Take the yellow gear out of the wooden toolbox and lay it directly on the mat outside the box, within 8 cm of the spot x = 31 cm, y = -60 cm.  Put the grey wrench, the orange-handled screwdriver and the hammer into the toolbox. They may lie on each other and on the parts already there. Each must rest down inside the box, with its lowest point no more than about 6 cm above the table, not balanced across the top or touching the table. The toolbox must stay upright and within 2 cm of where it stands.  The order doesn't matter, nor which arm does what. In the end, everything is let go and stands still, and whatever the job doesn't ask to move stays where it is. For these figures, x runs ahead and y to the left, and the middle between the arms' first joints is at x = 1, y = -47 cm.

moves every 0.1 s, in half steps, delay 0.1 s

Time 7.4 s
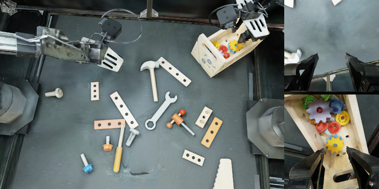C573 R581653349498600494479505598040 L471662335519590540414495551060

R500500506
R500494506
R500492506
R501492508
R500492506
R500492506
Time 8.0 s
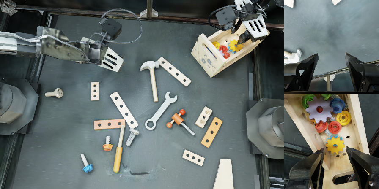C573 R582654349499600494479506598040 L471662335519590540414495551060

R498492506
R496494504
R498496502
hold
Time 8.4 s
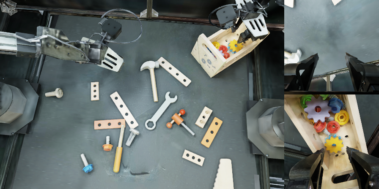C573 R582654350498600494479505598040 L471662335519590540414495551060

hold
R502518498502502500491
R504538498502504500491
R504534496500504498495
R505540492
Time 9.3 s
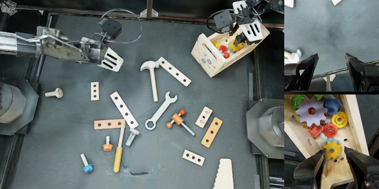C573 R582661351497600498481502598031 L471662335519590540414495551060

R503532490
R505530490
R505532488496502498500
R505530490
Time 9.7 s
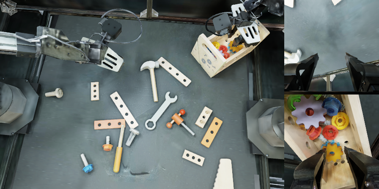C573 R582664351497600498481502598031 L471662335519590540414495551060

R505528490
R503522490494502498500
R503518488494502498500
R505516488
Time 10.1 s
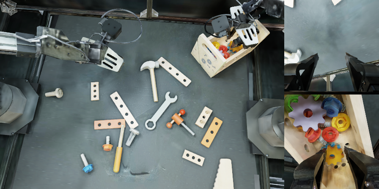C573 R582666351497600497481502598031 L471662335519590540414495551060

R503514488
R503512490
R505514488
R503510492
R502506494
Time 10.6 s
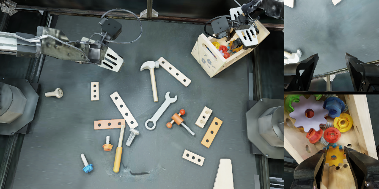C573 R582667350497600496482504598031 L471662335519590540414495551060

R502504496
hold
hold
hold
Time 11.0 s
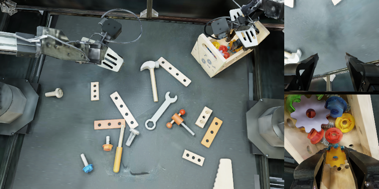C573 R582668350498600495482504598031 L471662335519590540414495551060

R500504500
R500508498
R500510498
R500514498
R502514500
R504512500
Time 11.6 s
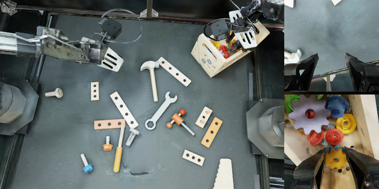C573 R583670350498600495482504598031 L471662335519590540414495551060

R506508502
R506502502
R504500502
hold
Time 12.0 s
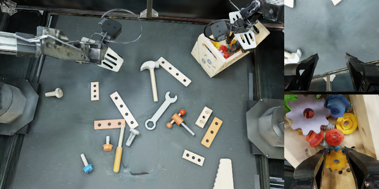C573 R583671350498600495483504598031 L471663335519590540414495551060

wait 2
R502502500500498500481
R502502500500498500481
R500500500500498500489
R502502498500500500490
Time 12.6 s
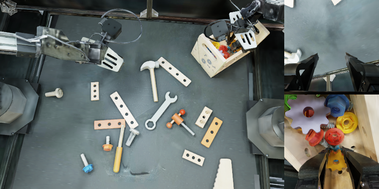C573 R583671350498600495482504598023 L471663335519590540414495551060

R502502498500500500490
R500500500
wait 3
R496490506
R493482511
R489466517
R486452523
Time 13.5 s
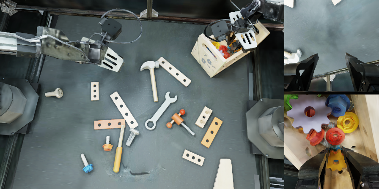C573 R583670350498600494482505598023 L471663335519590540414495551060

R486434521
R489418517
R491410515
R493406513
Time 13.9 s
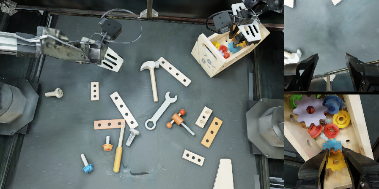C573 R582659351498600493482506598023 L471663335519590540414495551060

R495434510
R495460510
R493478511
R493482511
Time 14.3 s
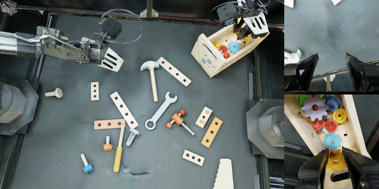C573 R582653352498600494482506598023 L471663335519590540414495551060

R494486506
R496492504
R496496502
hold
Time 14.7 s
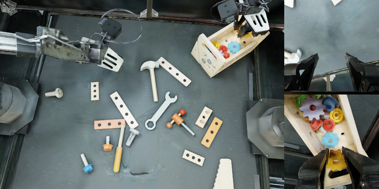C573 R582651353498600496482504598023 L471663335519590540414495551060

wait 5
R500474500
R500446500
R482418499
R464408499
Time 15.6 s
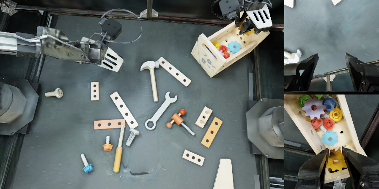C573 R581643353498600496483504598023 L471663335519590540414495551060

R438432499
R426462500
R420484500
R420498500
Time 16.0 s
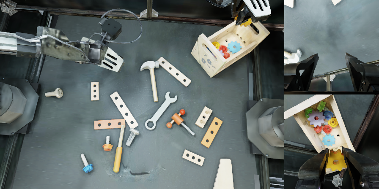C573 R569633353497600497483503598023 L471663335519590540414495551060

R418502501
R418506501
R416506501
R416506501
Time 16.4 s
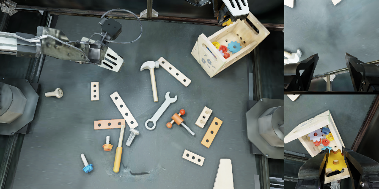C573 R555633353498600496483503598023 L471663335519590540414495551060

R418504501
R416506501
R416510501
R418510501
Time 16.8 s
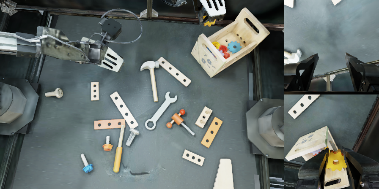C573 R540634352498600496483504598023 L471663335519590540414495551060

R426530500
R436548501
R444558502
R464564503
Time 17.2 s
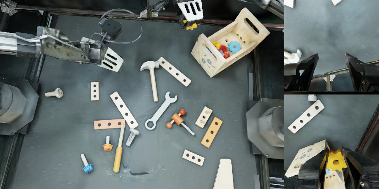C573 R528640352498600496482504598023 L471663335519590540414495551060

R482568501
R494564500
R502560498
R502544496
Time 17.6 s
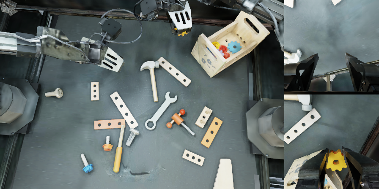C573 R525650353497600497482503598023 L471663335519590540414495551060

R502538496
R504536494
R504534494
R504530494
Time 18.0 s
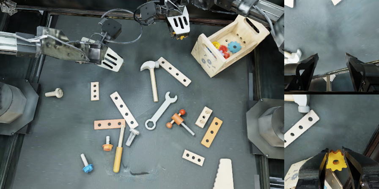C573 R525654353497600497482503598023 L471663335519590540414495551060

R502528494
R502528494
R504528496
R506526494
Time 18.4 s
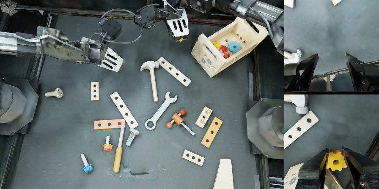C573 R525658353497600497483503598023 L471663335519590540414495551060

R506518494
R504514494
R504512494
R504510494
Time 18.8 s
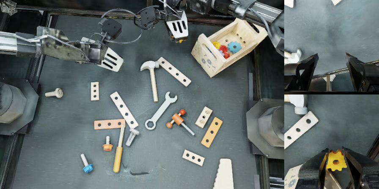C573 R525659353497600497483503598023 L471663335519590540414495551060

R504510494
R504510494
R502508496
R502504498
hold
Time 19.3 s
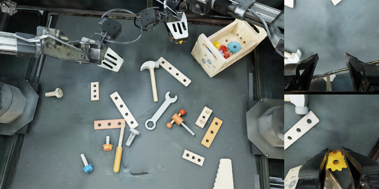C573 R526660353498600496483504598023 L471663335519590540414495551060

hold
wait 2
R500520502
R500542500
R500552500
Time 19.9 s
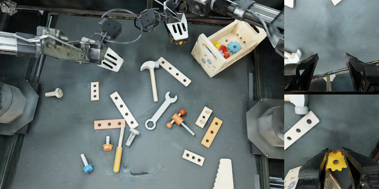C573 R525663353498600496482504598023 L471663335519590540414495551060

R500548500
R500540500
R500528500
R500522500
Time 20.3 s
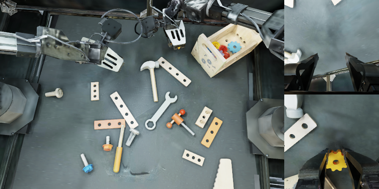C573 R525670353498600496482504598023 L471663335519590540414495551060

R500520500
R500520498
R500518498
R500518500
